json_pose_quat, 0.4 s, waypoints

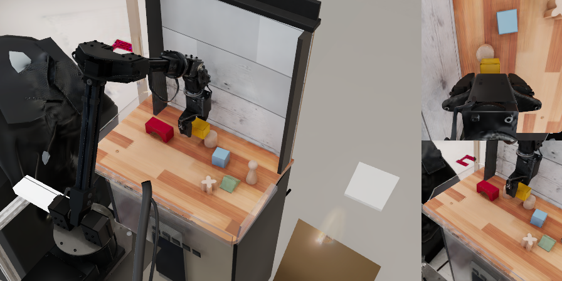R 360 11 56, 1 0 -100, -100 4 -1, 55. Camera -285 -423 843, 58 35 -74, 52 -85 0
{"arm": {"position": [0.360, 0.011, 0.056], "rotation": [0.003, -0.694, 0.720, -0.003], "gripper": 0.055}}

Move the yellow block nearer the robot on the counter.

{"arm": {"position": [0.358, 0.012, 0.047], "rotation": [0.004, -0.693, 0.721, 0.002], "gripper": 0.056}}
